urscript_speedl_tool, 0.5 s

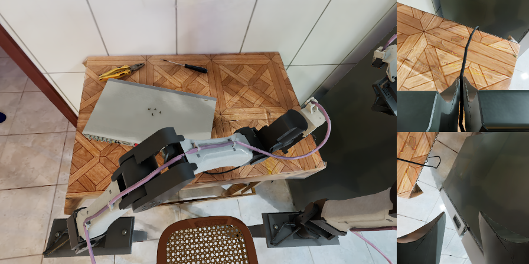R 549 425 336, -2 85 52, 74 -34 58, 41. L 345 552 289, 81 36 47, 50 0 -87, 3. Camera 681, 8 89 46, 100 -9 0

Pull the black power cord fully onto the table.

speedl(in_tool([-0.014, 0.001, 0.034, 0.08, 0.03, -0.19]), a=5) # right
rq_move(138) # right
speedl(in_tool([0.077, -0.033, -0.079, 0.02, 0.22, -0.01]), a=5) # left
rq_move(255) # left
